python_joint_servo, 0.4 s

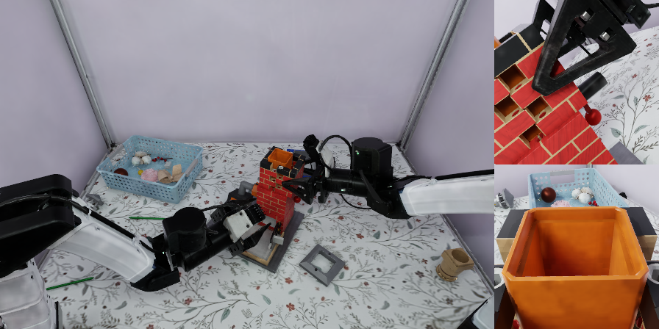R joints 31 94 48 28 -30 -8, 347 -88 201, 45 85 -25, 88 -47 0, 74. L joints -63 102 36 61 -12 30, 244 3 176, 63 -77 -7, -68 -51 -53, 61. Camera -184 17 678, 77 1 -64, 1 -100 -1
right.servo_j([0.545, 1.633, 0.839, 0.492, -0.522, -0.146])
right.gripper.move(0.074)
left.servo_j([-1.094, 1.776, 0.624, 1.071, -0.206, 0.532])
left.gripper.move(0.061)

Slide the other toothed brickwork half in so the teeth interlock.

right.servo_j([0.551, 1.647, 0.855, 0.484, -0.516, -0.140])
right.gripper.move(0.061)
left.gripper.move(0.062)
